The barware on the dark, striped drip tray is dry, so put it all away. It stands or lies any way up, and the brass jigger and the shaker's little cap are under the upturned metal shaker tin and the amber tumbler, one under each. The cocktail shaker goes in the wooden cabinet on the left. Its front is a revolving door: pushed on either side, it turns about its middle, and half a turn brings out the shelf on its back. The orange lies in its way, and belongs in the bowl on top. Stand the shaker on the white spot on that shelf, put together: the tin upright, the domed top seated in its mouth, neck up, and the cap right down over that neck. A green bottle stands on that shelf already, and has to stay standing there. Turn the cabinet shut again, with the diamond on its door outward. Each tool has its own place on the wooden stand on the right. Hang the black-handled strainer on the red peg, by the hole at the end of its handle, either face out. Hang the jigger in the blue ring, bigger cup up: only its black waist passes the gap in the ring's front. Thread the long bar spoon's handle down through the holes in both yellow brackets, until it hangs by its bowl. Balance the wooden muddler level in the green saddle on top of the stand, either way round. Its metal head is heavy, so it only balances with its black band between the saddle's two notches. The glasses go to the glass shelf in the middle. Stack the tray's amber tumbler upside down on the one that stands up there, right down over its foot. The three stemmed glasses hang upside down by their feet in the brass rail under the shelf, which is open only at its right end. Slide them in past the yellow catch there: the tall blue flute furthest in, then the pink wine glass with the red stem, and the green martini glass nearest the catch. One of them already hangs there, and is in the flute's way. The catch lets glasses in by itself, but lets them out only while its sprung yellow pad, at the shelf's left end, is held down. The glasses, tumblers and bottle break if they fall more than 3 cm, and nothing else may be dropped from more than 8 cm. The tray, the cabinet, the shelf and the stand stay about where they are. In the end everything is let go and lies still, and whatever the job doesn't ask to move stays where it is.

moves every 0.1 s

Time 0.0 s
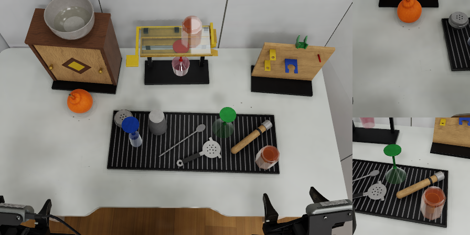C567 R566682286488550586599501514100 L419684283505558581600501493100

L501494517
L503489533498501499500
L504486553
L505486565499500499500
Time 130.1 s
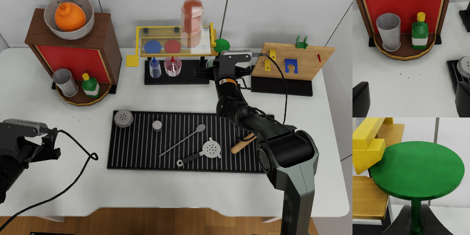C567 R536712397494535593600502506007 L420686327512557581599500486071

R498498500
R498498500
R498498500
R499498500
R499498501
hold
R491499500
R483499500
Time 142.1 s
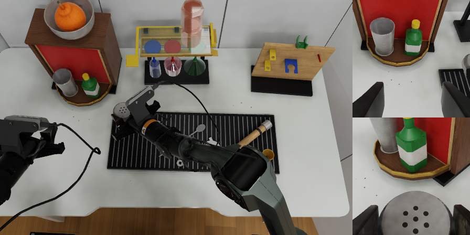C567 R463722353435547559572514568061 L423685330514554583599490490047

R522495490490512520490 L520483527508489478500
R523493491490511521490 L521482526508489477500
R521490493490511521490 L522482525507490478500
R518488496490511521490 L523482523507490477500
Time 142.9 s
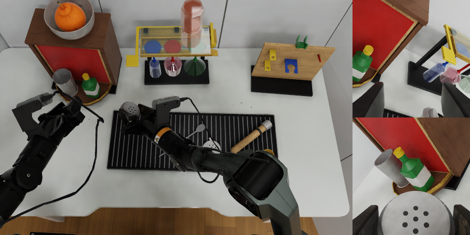C567 R470711351431529567568559544061 L439679342520537591583444504047

R509478510489510522490 L527485513505492476500
R509478510489510522490 L527485511505493476500
R509478509489509523490 L528485509505493476500
R509477509489508523490 L529486508505494475500
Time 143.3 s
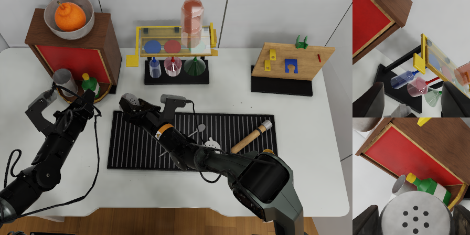C567 R471702353433520571554578530061 L449677345522528594565425507047

R509476509490507523490 L529486505505494475500
R509476509490507523490 L530486503505495475500
R510476509490506523490 L530486500505496475500
R510476509490506524490 L530486498504496475500
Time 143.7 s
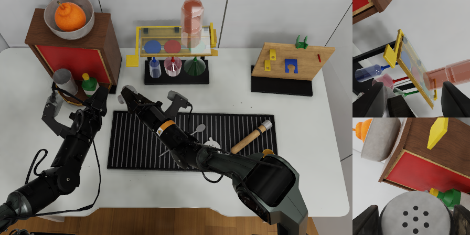C567 R473694355434511574535592517061 L458675345524518595543410507047

R510475509491506524490 L527487497504496477500
R511475508491505524490 L524488496504497480500
R511474508491505524490 L514491498503498487500
R511473507491504525490 L507493500502498493500
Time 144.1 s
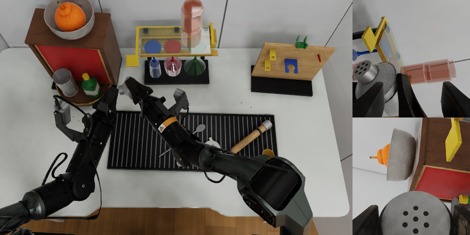C567 R475685357437502577510599506061 L465673344524512596525403505047

R512474508491504525490 L503494501502499497500
R512474507492503525490 L502495502
R511476507493502523490 L502495502
R511478506494502521490 L502496501
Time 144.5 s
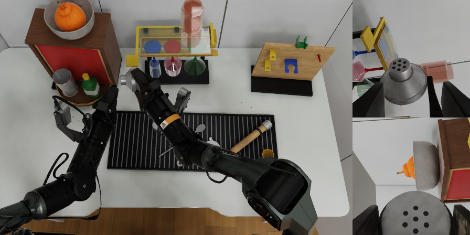C567 R478677358440493580484599497061 L465673344523511597523403505047

R508486505496501514490 L502496501
R506493505497501507490 L501497501
R504498504499501503490 L501498500
R503501504
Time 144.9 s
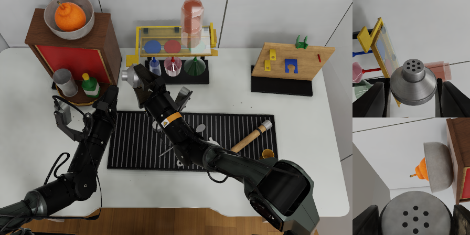C567 R479674358441490580476597495061 L466672344523510597522403505047

R503501504
R503501504
R502502503
R501502502
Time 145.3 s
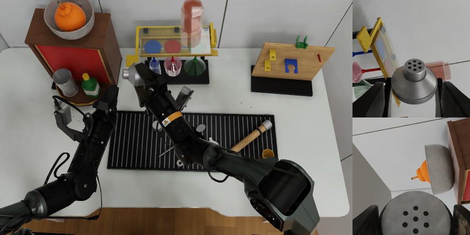C567 R480674359442489581475597495061 L466672344523510597522403504047

hold
hold
R500502500
R500502500
R500502500
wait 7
L503500511
L506500522500499501500
L506501520
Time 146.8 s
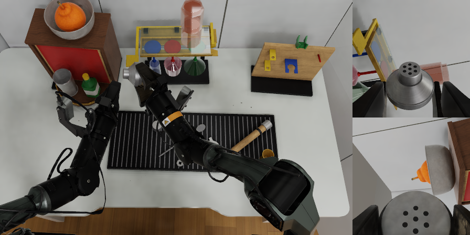C567 R480674359442489581475597495061 L467671347523508597523403503047

L506504520
L505506519499500500500
L505506520
L504505514
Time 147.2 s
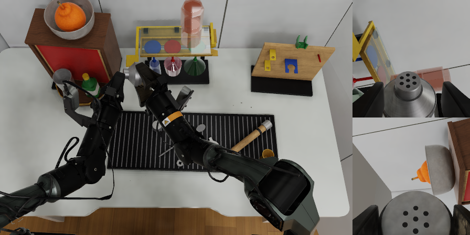C567 R480674359442489581475597495061 L469671353523508597524403502047

L503505512
L502505511
L502505511
L501505508
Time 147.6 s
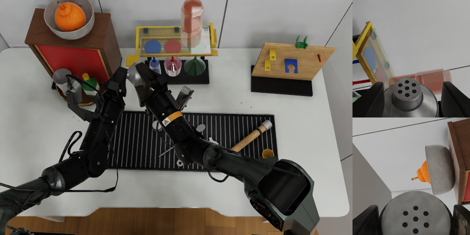C567 R480674359442489581475597495061 L470671357523507597524403502047

L501505508
L501505508
L501505510
L501504507
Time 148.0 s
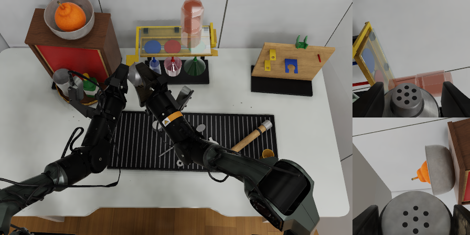C567 R480674359442489581475597495061 L471671359523508597524403502047

L500504505
L499504502
L499505502
L499505502
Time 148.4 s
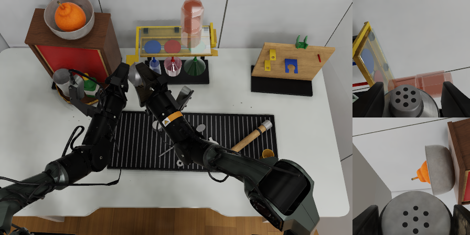C567 R480674359442489581475597495061 L471671359523508597524403502047

L499505502498499499492
L499504501499499499492
L499502501499499500485
L499501500499499500485
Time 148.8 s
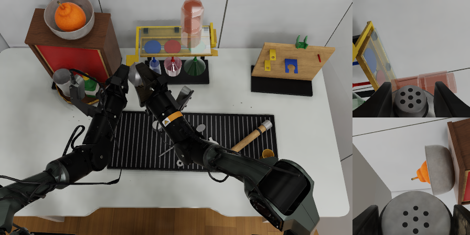C567 R480674359442489581475597495061 L471672360523509597524403503031

L499500500500499500485
L499500500500500500485
L498499500500500500485
L499499500500500500492
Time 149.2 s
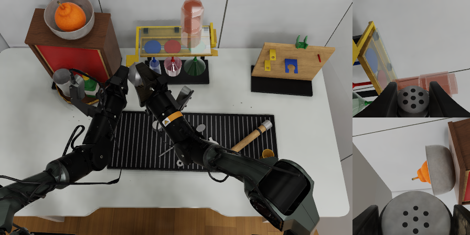C567 R480674359442489581474597495061 L471673360522509597523403504025

L500499500500500500492
L500499500500500500492
hold
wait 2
R499500500500500499520
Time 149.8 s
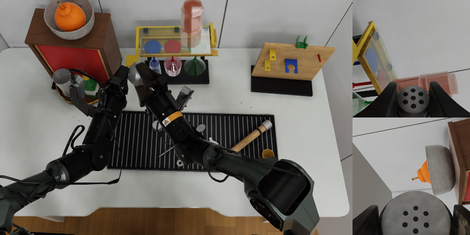C567 R480674359442489581474597495063 L471673360522509597524403504025

R499500500500500499520
R499500500500500499514
L499498500
L499497500
